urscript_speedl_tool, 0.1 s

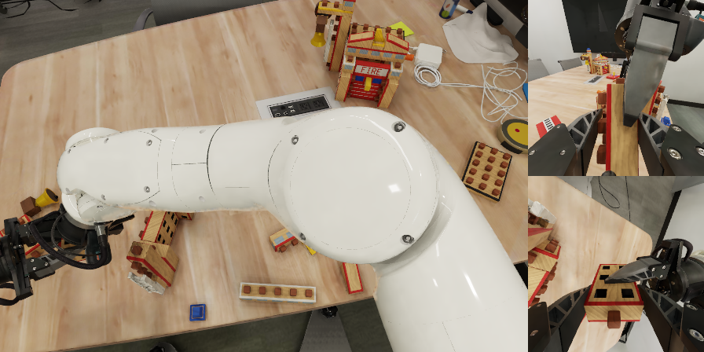R -331 553 209, -54 84 -2, -76 -50 -41, 63. L -343 571 211, 85 26 46, 48 -1 -88, 43. Camera 744, 0 86 51, 100 0 0

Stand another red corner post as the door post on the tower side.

speedl(in_tool([-0.004, -0.001, 0.001, 0.00, 0.00, 0.00]), a=5) # right
rq_move(193) # right
speedl(in_tool([-0.001, 0.006, -0.003, -0.05, 0.01, 0.02]), a=5) # left
rq_move(96) # left
